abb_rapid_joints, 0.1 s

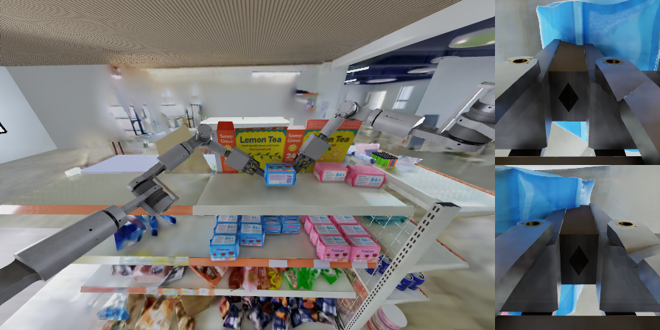R joints 17 51 -1 -49 120 81 32, 731 -229 422, 13 44 -89, 2 -90 -44, 0. L joints 1 89 -58 -34 -87 72 -37, 732 -70 412, 1 -85 -53, -8 -53 84, 0. Torso joints 128. Base. Camera 96 -1 769, 90 2 -44, 1 -100 -1
T_ROB_R: MoveAbsJ [17.0,51.3,-1.5,-48.9,120.5,81.4,31.7], vmax, fine, tool0;
T_ROB_R: g_MoveTo 0.0;
T_ROB_L: MoveAbsJ [1.2,88.6,-57.6,-33.6,-87.3,72.1,-36.5], vmax, fine, tool0;
T_ROB_L: g_MoveTo 0.0;
Set_torso [128.2];
Set_base [0.0,0.0,0.0];

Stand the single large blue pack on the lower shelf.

T_ROB_R: MoveAbsJ [16.6,50.8,-1.0,-49.1,121.1,81.1,30.6], vmax, fine, tool0;
